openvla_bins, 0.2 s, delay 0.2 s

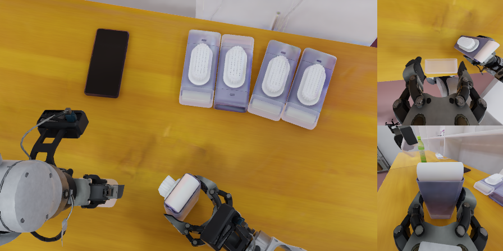R -14 131 777, -80 -56 19, 60 -76 26, 82. L -157 106 700, 21 12 97, 98 1 -21, 82. Camera 882, 0 -33 -95

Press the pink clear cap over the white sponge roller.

128 128 128 128 128 128 88 143 126 122 107 125 109 87
